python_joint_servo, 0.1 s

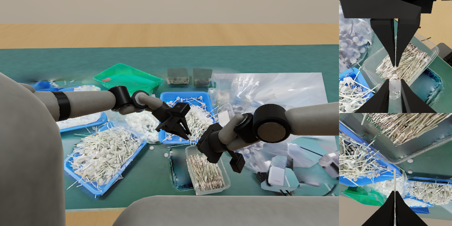R joints -66 56 -94 -127 -116 -29 -22, 372 -37 152, 42 38 -83, -80 58 -14, 1. L joints -53 44 -72 -90 22 -25 -63, 398 4 172, -38 -71 -59, -81 56 -15, 14. Torso joints 640. Base. Camera 64 61 621, 70 0 -72, 0 -100 0
right.servo_j([-1.153, 0.980, -1.639, -2.214, -2.029, -0.504, -0.378])
right.gripper.move(0.001)
left.servo_j([-0.920, 0.774, -1.256, -1.566, 0.381, -0.436, -1.097])
left.gripper.move(0.014)
torso.move(0.640)
base.move(0.000, 0.000, 0.000)

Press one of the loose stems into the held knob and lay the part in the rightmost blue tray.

right.servo_j([-1.153, 0.976, -1.631, -2.219, -2.027, -0.491, -0.369])
right.gripper.move(0.000)
left.gripper.move(0.008)
